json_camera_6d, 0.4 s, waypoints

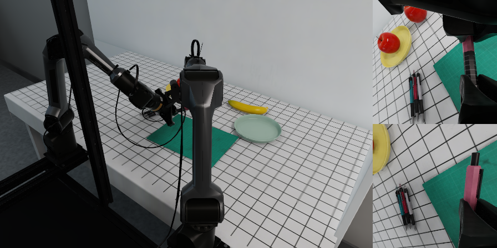R 20 -68 1077, -2 47 88, 37 82 -43, 13. L -45 -49 1055, 43 16 89, 35 88 -33, 13. Camera 668, 1 -83 -56
{"right": {"position": [0.020, -0.068, 1.077], "rotation": [0.930, -0.316, 0.187, 0.367, 0.823, -0.434], "gripper": 0.013}, "left": {"position": [-0.045, -0.049, 1.055], "rotation": [0.831, -0.454, -0.322, 0.353, 0.877, -0.326], "gripper": 0.013}}

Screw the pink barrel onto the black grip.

{"right": {"position": [0.020, -0.068, 1.077], "rotation": [0.933, -0.310, 0.185, 0.361, 0.825, -0.434], "gripper": 0.000}, "left": {"position": [-0.047, -0.048, 1.056], "rotation": [0.833, -0.452, -0.319, 0.354, 0.879, -0.319], "gripper": 0.024}}
